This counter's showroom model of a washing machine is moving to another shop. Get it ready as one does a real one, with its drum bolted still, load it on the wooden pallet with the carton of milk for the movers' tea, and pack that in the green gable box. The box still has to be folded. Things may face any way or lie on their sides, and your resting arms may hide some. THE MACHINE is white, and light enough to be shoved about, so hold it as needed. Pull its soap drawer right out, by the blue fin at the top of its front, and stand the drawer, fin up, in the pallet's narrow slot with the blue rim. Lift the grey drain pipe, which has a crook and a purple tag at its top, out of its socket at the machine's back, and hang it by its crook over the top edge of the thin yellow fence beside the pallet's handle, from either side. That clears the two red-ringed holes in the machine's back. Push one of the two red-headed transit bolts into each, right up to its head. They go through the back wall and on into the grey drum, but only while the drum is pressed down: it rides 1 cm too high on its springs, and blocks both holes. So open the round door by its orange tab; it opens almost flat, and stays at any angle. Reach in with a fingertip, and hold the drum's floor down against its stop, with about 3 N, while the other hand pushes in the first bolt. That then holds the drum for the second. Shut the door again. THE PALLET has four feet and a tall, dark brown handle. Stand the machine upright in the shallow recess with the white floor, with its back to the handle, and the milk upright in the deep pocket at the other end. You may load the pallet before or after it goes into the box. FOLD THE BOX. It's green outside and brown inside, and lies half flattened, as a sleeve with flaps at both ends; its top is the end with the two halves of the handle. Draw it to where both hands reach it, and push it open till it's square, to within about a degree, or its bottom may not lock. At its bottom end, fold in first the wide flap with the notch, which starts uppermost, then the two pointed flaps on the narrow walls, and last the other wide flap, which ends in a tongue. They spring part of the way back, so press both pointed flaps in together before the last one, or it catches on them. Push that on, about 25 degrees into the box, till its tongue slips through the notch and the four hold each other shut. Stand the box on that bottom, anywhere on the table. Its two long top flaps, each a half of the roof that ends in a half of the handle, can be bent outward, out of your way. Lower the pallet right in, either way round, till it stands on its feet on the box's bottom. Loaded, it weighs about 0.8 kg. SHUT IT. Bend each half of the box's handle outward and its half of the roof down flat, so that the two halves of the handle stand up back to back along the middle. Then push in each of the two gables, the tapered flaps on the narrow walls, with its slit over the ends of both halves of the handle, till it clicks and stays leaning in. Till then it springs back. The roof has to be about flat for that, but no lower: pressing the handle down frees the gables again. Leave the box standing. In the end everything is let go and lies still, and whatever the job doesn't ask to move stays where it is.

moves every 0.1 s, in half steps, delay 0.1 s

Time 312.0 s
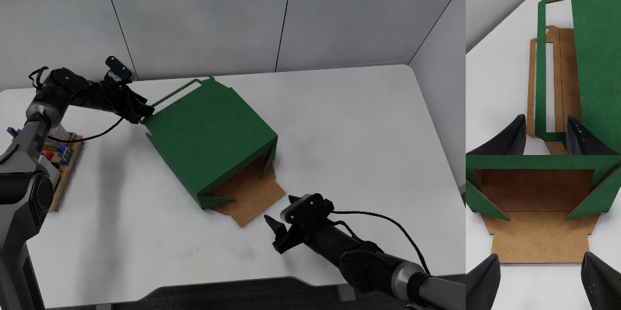C563 R523683313448557564578500562061 L448686380557575533560489421029

L506440524520496499500
L506442524518496500500
L506444521517496498500
L506444521517496498500
L506444521518498500500
L506444521517496498500
L507444523517496498500
L506444521517496498500
L506444521517496498500
L506444521517498498500
L507444523518498500500
L500500500500500500500
hold
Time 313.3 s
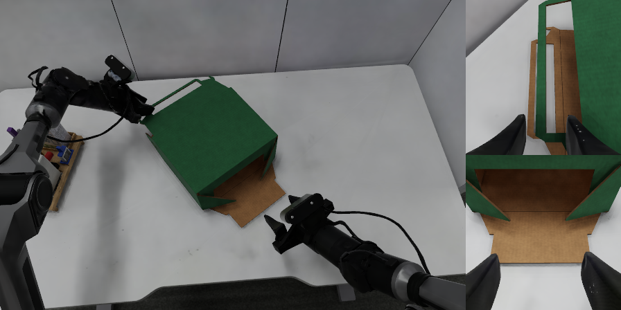C563 R523683313448557564578500562061 L448686380557575533561490421029

L500492504
L501480511507498501500
L501470515510498502500
L498470514509498500500
L499470516509498500500
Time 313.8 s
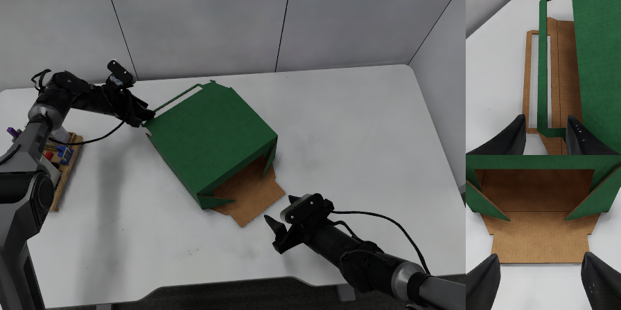C563 R523683313448557564578500562061 L448689378557576531560487421029

L496452511511498499500
L493432508512498501500
L488406504512498501500
L485384501512496501500
L481376498513494500500
L481378494513492500500
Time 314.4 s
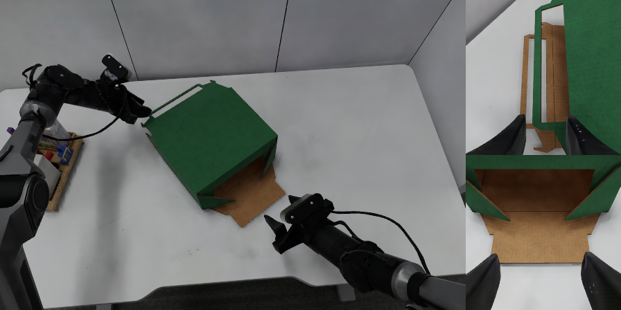C563 R523683313448557564578500562061 L446680376556577530560487421029

L480400483514486502500
L480420474515482503500
L477440464516474505500
L474450462518468509500
L468450455519464511500
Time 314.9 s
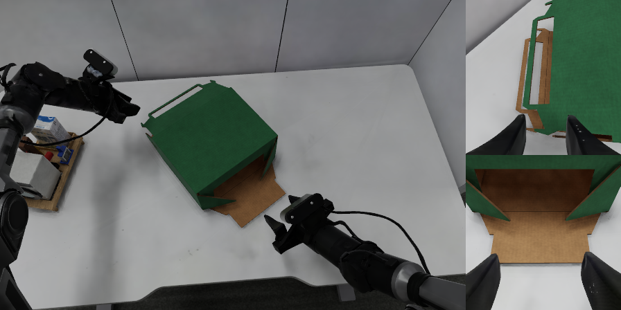C563 R523683313448557564578500562061 L442670367551578537569490428029

L466446450521462510500
L467448443521458510500
L467452439521456510500
L469468439516458510500
L470482441513458509500
